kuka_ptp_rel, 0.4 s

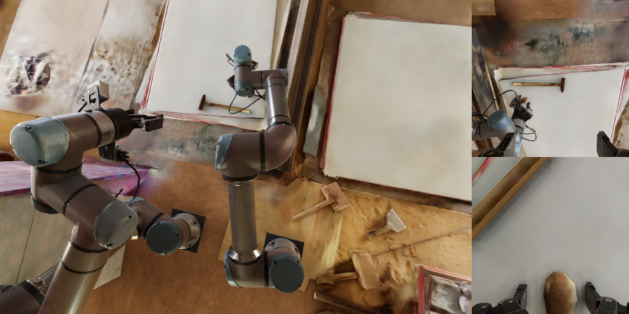R joints 104 -26 54 -118 -89 63, 768 111 29, -1 0 -100, 75 67 -1, 67. L joints 72 -127 111 -104 -81 -15, 374 283 564, 52 -1 -86, 0 100 -1, 88. Camera 213 -87 1136, 16 15 -98, 23 -97 -11

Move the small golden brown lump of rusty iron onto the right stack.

R: PTP_REL {A1 0.03, A2 -0.18, A3 0.59, A4 -0.81, A5 0.00, A6 0.03}
R: GRIP(0.0)
